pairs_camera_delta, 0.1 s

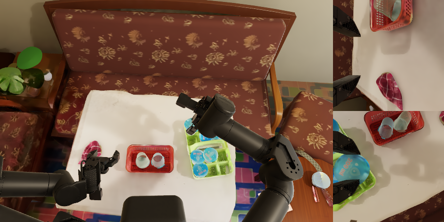R 114 63 1110, -23 34 91, 42 -81 41, 53. L -271 187 1113, 2 -23 97, -100 -3 1, 85. Camera 1220, 0 -45 -90

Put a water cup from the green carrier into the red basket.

R: position x=-34 y=+8 z=-10 rotation rx=+0.5 ry=-2.0 rz=-4.1 grip=-11 | L: position x=-38 y=-4 z=+1 rotation rx=+0.3 ry=-0.6 rz=-0.6 grip=+1
